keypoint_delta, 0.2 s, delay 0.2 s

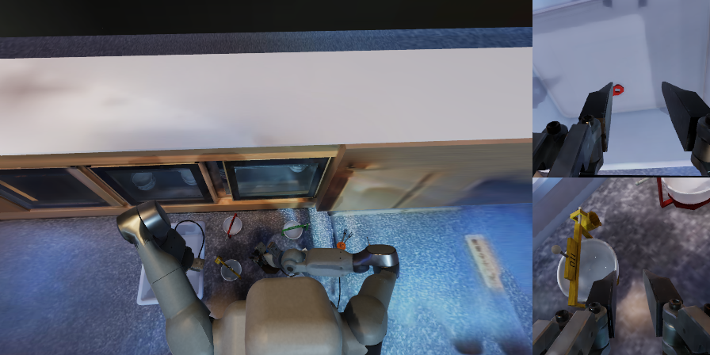R -68 1325 295, -64 74 23, 57 25 79, 22. L -394 1314 240, -23 97 9, -12 6 -99, 38. Camera 1508, 1 87 50, 100 -1 0

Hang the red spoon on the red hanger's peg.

R500500500497498496502501503 L441506467467493535502488534
